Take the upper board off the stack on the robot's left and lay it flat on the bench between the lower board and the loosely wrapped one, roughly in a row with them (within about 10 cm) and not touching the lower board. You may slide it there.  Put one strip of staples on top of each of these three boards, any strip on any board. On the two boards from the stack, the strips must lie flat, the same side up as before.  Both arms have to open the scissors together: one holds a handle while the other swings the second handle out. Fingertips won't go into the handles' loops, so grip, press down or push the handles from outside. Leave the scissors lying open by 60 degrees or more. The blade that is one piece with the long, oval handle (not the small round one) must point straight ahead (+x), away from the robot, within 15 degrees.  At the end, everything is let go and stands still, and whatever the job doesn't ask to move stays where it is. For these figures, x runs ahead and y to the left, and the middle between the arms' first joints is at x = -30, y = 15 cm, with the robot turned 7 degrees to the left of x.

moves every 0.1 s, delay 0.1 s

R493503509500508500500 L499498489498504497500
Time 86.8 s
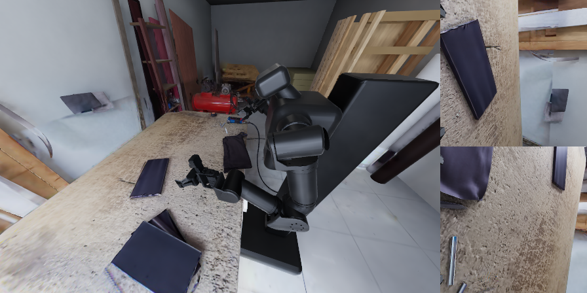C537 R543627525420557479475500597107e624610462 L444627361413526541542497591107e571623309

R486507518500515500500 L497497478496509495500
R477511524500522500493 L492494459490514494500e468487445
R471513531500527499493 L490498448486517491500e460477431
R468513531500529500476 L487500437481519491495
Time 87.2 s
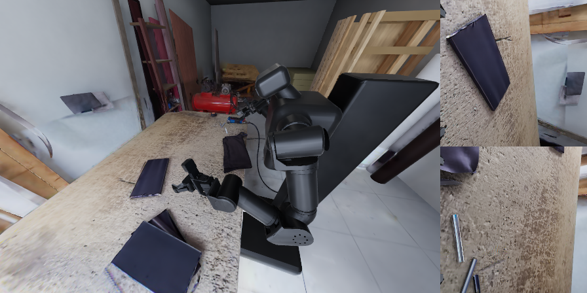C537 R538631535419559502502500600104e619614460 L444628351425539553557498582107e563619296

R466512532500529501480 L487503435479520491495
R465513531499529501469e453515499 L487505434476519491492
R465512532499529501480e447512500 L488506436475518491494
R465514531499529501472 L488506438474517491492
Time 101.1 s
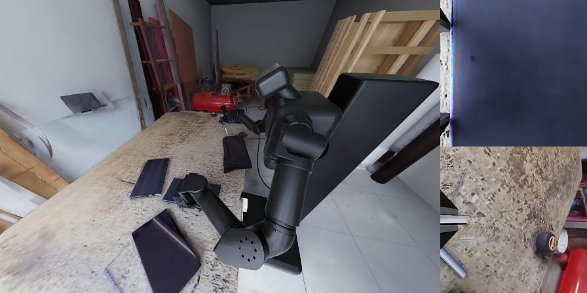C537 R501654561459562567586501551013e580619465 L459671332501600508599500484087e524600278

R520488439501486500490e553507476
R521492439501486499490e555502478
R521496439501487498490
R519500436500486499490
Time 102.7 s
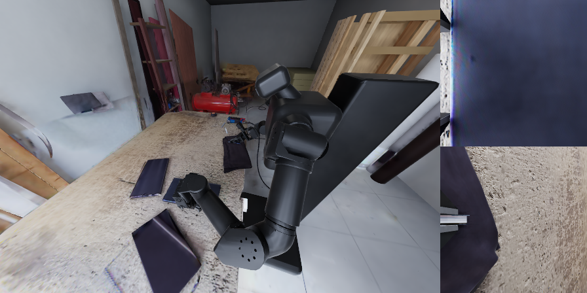C537 R525662480428562531539500592013e643600444 L459671332501600508599500484087e524600278

R499502498e500497510
hold
hold
hold
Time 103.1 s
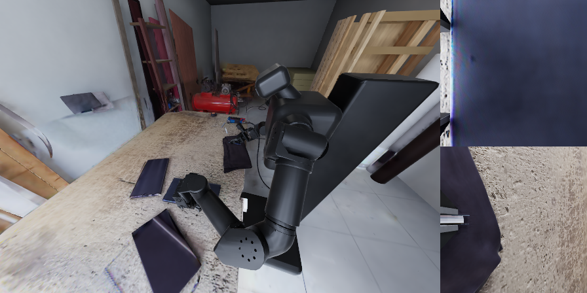C537 R525663479428562531539500592013e643599446 L459671332501600508599500484087e524600278

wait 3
R499500500500500500518 L499496497
R499500500500500500518 L499491494
R498489505500502500515 L497482493501499500500
R498479510500505500505e500498507 L496475494502498500500
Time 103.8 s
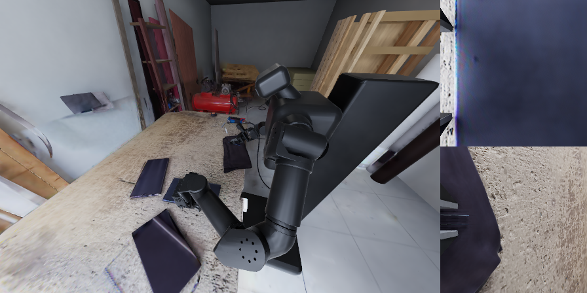C537 R525663479428562531539500592027e643600446 L459668331502600509599500484087e524599277

R492471529501513501500e491509503 L488465491507494499491
R490474543501519500500 L480458488511491499491
R484475557501526502500 L467455480517486501463
R483479564501530503500 L462457478522483501468
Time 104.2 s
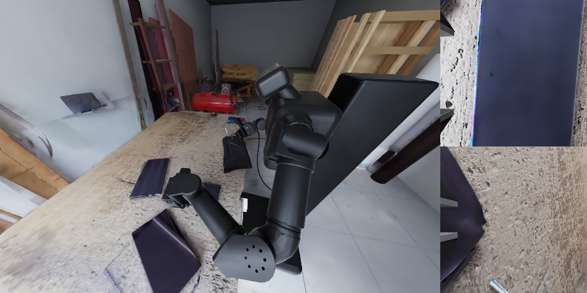C537 R523655492438563546559499581030e637605446 L454654329502597523600499493075e523595273

R481485567501532503500e441538506 L462465474521482501464
R480488566500532503500e436532516 L465472478520483502481
R480492566501531502500 L474482483516486502490
R480495566501531502500 L480488486512490502500
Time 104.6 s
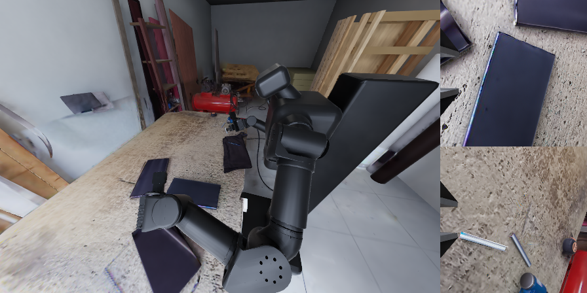C537 R518651519465562570589498546030e614619447 L439640322492586550599500515036e525595272

R480499564500531502500 L490494492506495501500
R481500564500531503500e427500529 L497498496
R480504562499531503500e428490534
R481507563500530501500 L500500498
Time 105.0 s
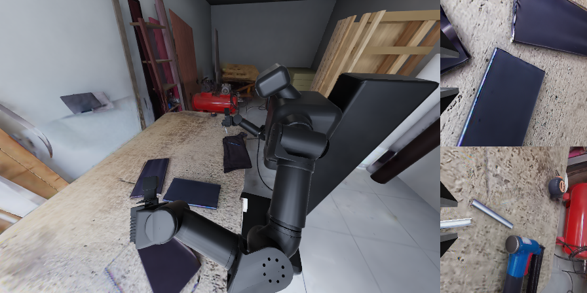C537 R514653545499562579600499501030e585623455 L436638320488582556598500521035e525597273

R481510553500525501500 L499500497
R484512544499522501500 L499500498
R489513529499515501500 L500500498
R490512517499508501500
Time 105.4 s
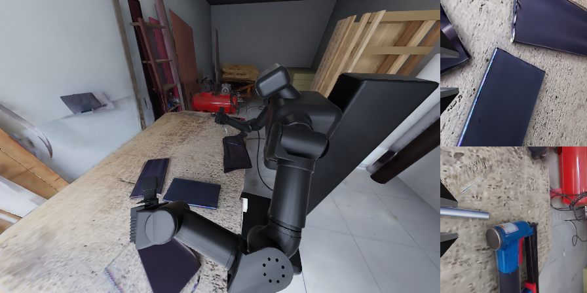C537 R509658566527561575594500467030e559613466 L436638320488582556598500521035e526597273

R495508507499503501500
R498501502
hold
hold
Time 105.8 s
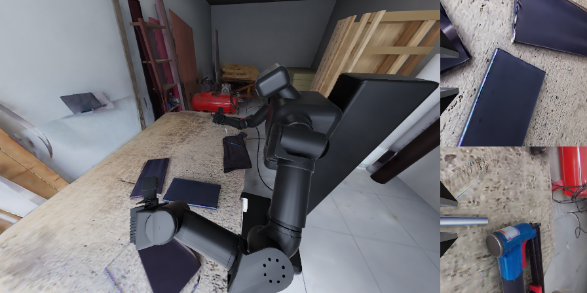C537 R507661568530562573593500462030e552608470 L436638320488582556598500521035e526597273

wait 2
R501507502
R502513504
R502515503
R500513502
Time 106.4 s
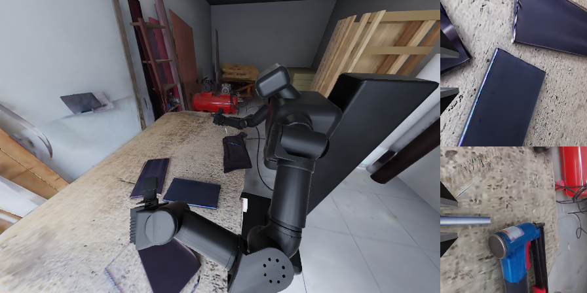C537 R508664569529562573593500462030e551607471 L436638320488582556598500521035e526597273

R499511501
R499507501
R499502501
hold
